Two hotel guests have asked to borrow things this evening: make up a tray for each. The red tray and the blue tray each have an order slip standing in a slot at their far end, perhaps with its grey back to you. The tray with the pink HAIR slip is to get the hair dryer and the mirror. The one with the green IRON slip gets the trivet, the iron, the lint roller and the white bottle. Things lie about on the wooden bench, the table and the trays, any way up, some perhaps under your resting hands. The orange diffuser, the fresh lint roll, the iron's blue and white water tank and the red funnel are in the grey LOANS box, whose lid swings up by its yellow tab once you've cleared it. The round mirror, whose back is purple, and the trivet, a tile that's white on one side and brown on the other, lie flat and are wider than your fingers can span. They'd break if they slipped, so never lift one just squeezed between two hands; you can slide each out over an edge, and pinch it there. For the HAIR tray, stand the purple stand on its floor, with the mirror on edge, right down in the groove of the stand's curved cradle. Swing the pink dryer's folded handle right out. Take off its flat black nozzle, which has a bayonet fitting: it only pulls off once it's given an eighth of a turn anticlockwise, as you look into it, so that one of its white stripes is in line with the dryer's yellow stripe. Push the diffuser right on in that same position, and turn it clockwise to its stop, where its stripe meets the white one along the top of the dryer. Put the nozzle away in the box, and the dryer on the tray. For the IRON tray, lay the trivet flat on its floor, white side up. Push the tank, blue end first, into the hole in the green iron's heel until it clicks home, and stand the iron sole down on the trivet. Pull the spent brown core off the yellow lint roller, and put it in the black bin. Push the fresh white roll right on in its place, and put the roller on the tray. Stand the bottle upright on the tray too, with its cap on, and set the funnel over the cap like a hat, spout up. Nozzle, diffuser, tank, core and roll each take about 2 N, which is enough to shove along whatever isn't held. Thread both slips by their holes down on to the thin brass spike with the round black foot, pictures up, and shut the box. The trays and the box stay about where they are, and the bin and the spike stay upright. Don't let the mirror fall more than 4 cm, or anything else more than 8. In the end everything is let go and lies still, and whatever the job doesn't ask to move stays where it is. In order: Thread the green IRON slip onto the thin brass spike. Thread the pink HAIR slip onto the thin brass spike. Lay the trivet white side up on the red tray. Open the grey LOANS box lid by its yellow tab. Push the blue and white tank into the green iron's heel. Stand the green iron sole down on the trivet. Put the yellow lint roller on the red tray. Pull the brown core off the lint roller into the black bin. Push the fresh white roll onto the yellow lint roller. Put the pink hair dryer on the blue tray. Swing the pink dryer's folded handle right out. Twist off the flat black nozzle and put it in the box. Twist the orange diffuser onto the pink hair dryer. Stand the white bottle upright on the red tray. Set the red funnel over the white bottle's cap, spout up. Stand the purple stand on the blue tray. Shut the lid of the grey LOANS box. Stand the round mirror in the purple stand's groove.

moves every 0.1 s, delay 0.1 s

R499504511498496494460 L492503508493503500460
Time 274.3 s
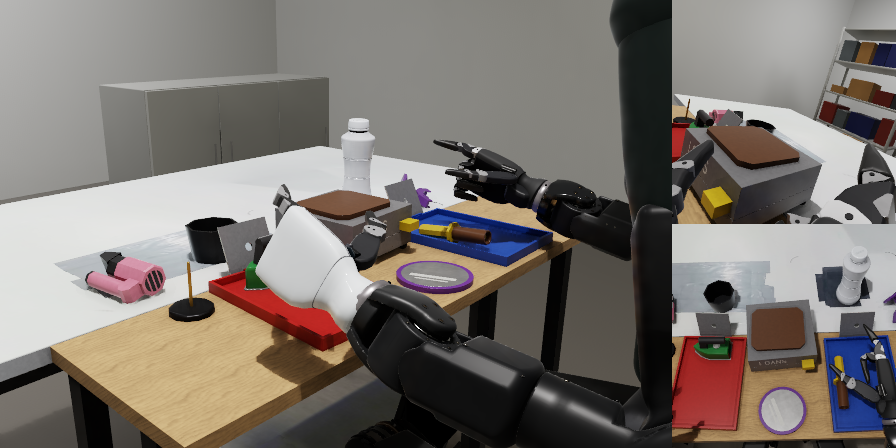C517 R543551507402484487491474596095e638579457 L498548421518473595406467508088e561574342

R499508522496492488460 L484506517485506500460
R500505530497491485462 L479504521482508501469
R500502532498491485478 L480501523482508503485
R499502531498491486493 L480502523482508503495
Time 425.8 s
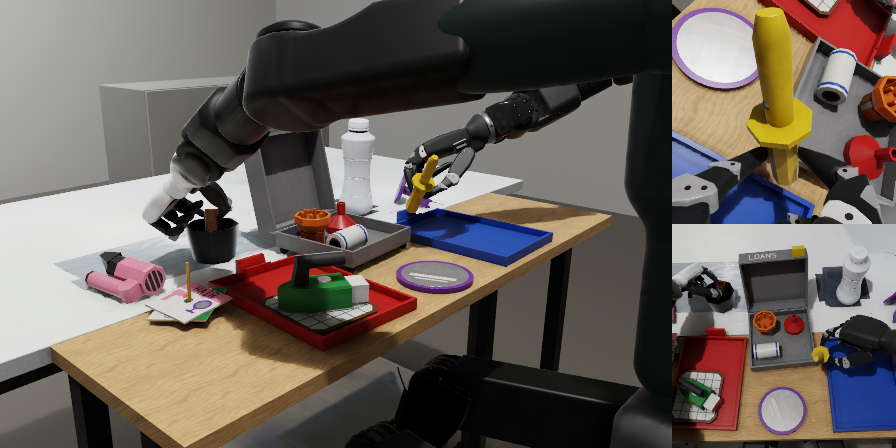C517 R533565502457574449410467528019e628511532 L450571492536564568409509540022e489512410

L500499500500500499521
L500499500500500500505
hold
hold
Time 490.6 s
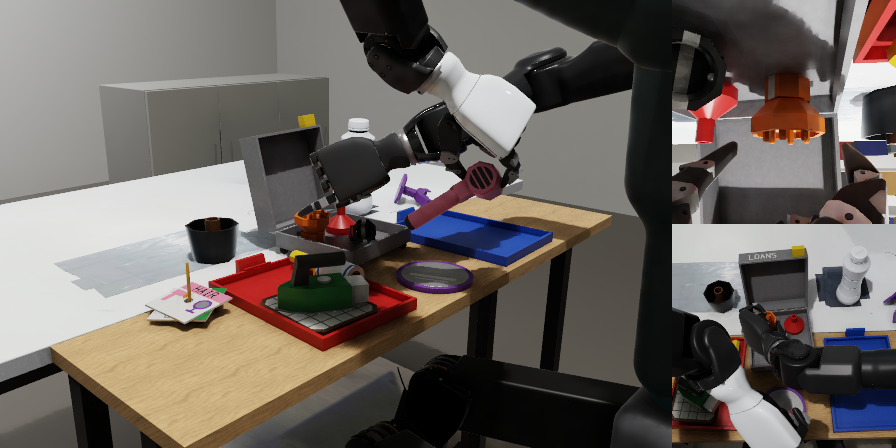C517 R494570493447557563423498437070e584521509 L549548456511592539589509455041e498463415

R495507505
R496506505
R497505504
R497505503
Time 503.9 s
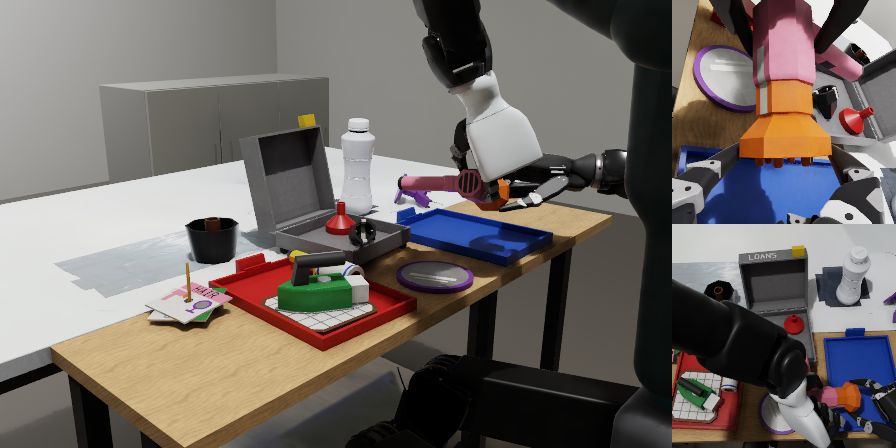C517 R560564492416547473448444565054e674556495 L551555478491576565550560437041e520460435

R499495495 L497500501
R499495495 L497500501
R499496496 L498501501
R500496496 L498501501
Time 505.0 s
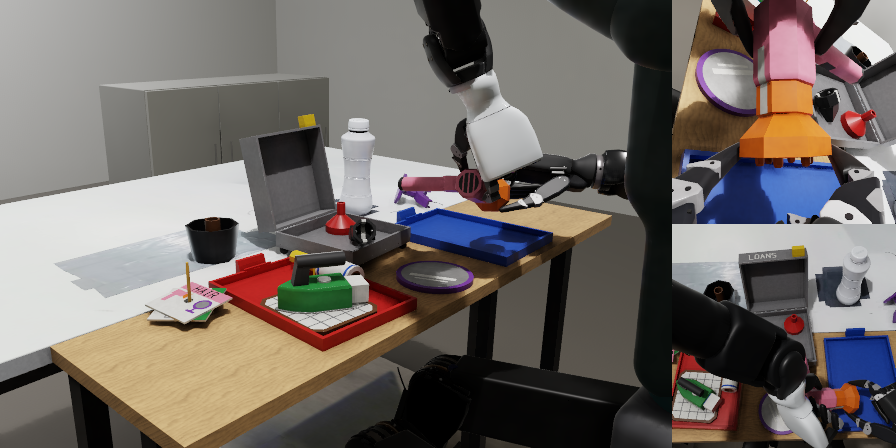C517 R560562490416545470448444564054e674557495 L551555477492576564549559436048e520459435

R501507508500503498490 L495497499499498499505
R501508509500503498490 L496499499
R501506506 L497499498
R501503503 L497499498
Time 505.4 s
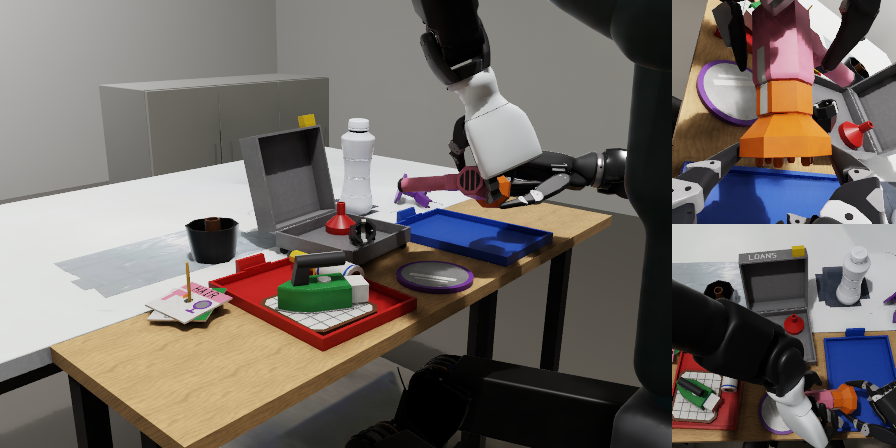C517 R560562490415544470448443564054e674557494 L551554477493576564549559436057e519459434

R501502502 L497499499
L498500499
L498500499
hold
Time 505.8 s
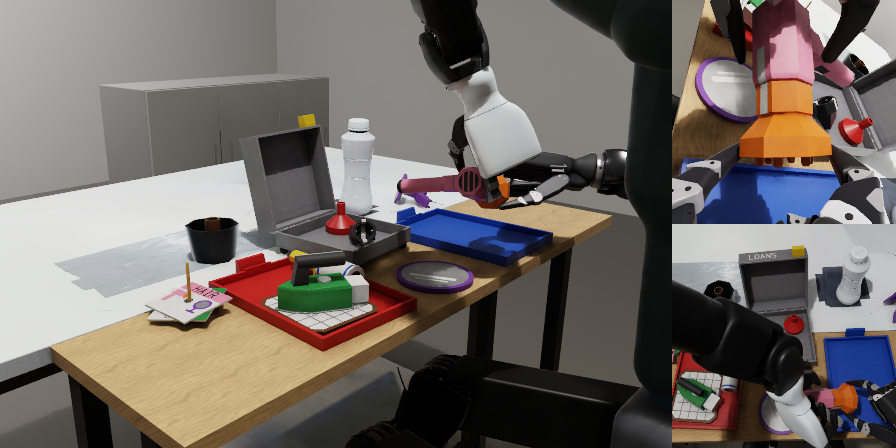C517 R560562490415544471448444564054e674557495 L550554477493577564550558436057e519459434

hold
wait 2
R506501507501500499490 L501493491500501498500
R511503514502500499490 L502486483500501497500
R518506522507500496490 L501482474500501491500
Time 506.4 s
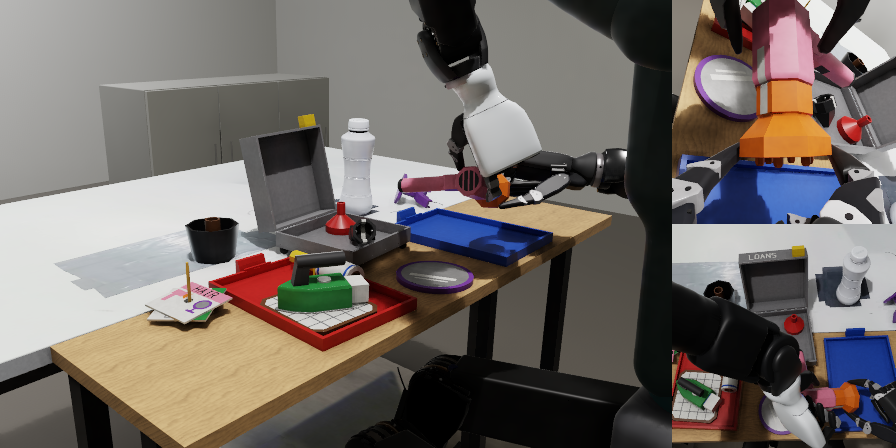C517 R560562492415544471449443564054e675556495 L550553475494577563551557436057e517458432

R522509526511500493490 L500480471500501486500
R524509527515501491490e519479507 L497482467499500485500
R523510526516501491490e518480505 L496485466499500485500
R516508515509500494490 L497492477499500490500
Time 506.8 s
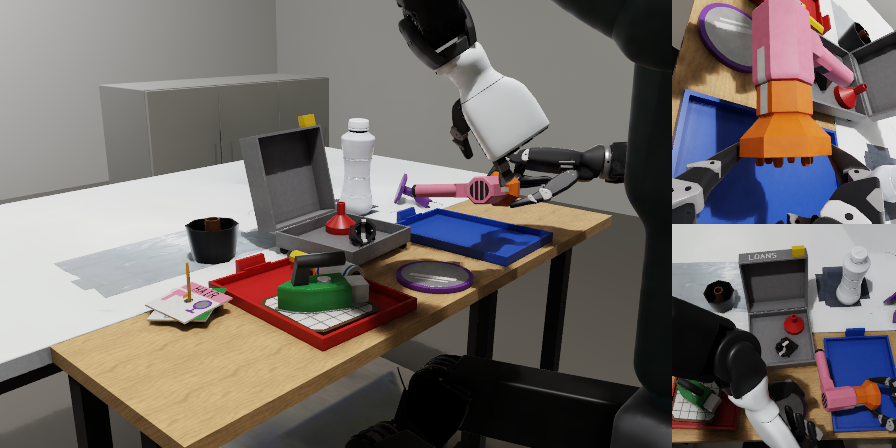C517 R568564502419555480445438556054e681549498 L551545463509577563559547434057e508455421

R513508512509500494490 L497493477499500491500
R512507513511500494490 L499492472500501491500
R512507513510500494490 L498491471500500491500e475509466
R509505508506500495490 L497495482499500495500e482510476
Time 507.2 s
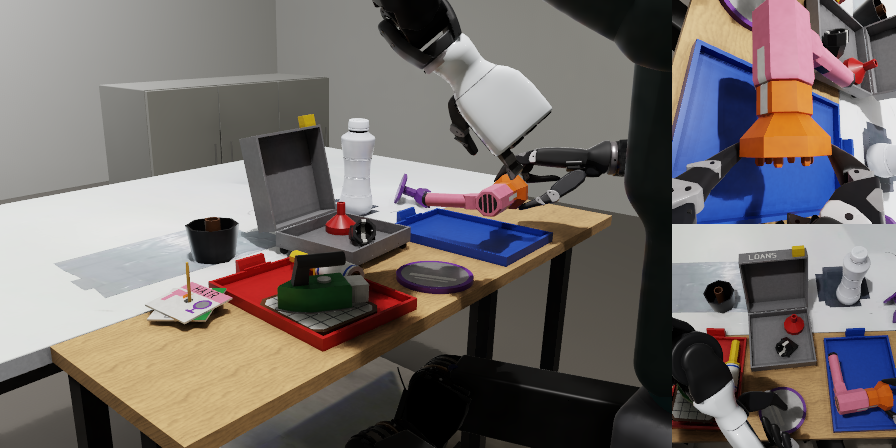C517 R573567507423562488440435547054e684544500 L550541453520576562564538433057e500456411

R507506506505500496490e504500497 L498496487499499496500
R505506505506500497490e503503495 L499497486
R505506504504500497490 L499497485500500498500
R504506501503500497490 L499497488
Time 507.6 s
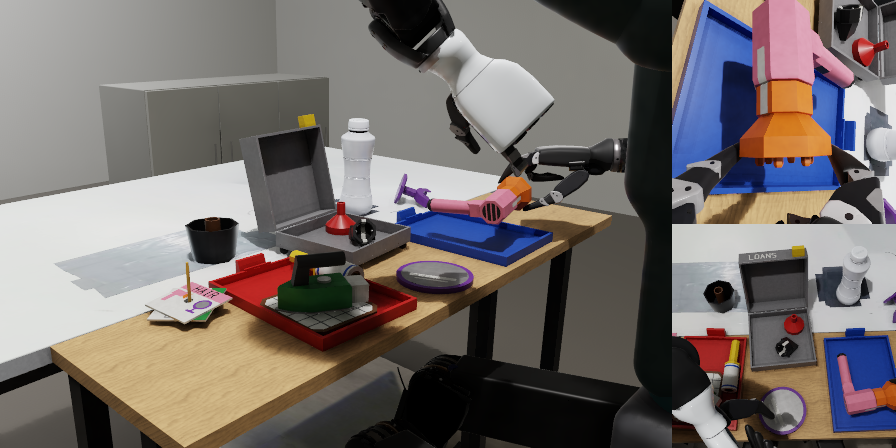C517 R575569511426567494437434542054e686543500 L550540447523575561566534433057e495458403

R503504501503500498490 L499498491500500498500
R502504501503500498490 L499498492e492506488
R503504501503499498490 L499498492e492507488
R503504502503500498490e501504495 L500499492500500499500
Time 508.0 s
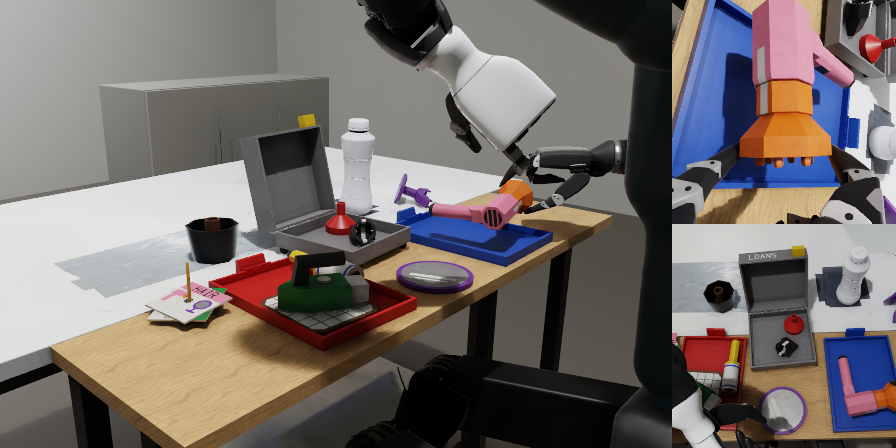C517 R576570511427569497436434539054e686543499 L549538444525575561567533433057e493458399

R503504502503500498490e501505494 L500499491500501498500
R502503499 L500500494
R501503498 L500501498
R500502499
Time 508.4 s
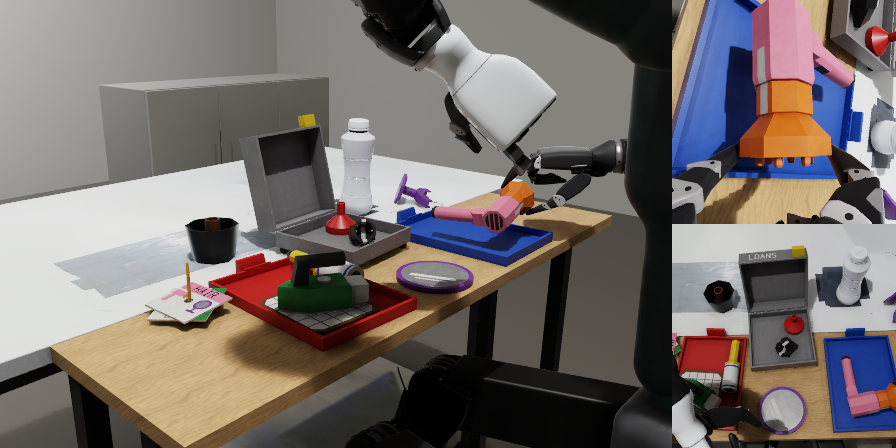C517 R577571512429570499435434537054e687543498 L549538442526575561567532433057e492459396

hold
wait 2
R500504499499499500490
R500506499497499500490
R500507500496500500490
